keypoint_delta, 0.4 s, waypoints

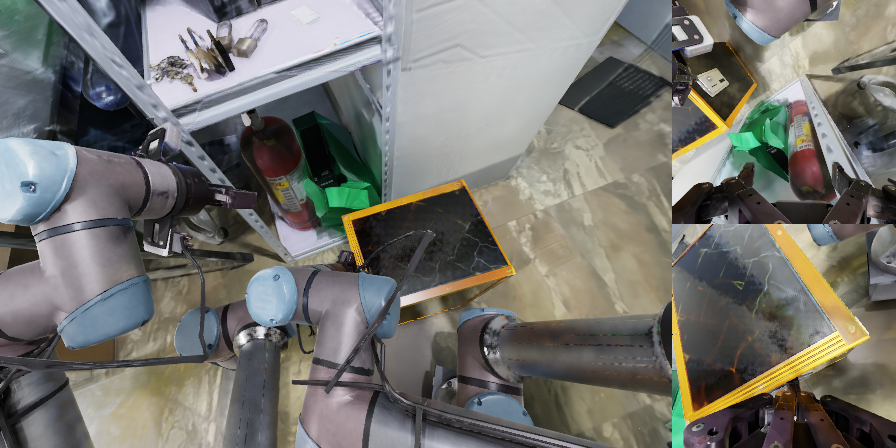R -47 651 165, 29 91 30, -23 37 -90, 0. L -254 443 281, 15 87 47, -96 1 29, 88. Camera 1048, -12 90 42, 99 14 0

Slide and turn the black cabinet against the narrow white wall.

R530500505506502490505501490
